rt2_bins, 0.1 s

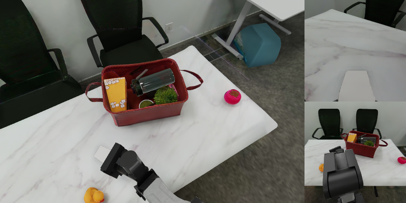R 378 7 55, 89 22 -40, 25 -97 3, 56. Camera 158 5 775, 33 -39 -86, -76 -65 0

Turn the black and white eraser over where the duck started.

0 128 128 127 128 129 128 77
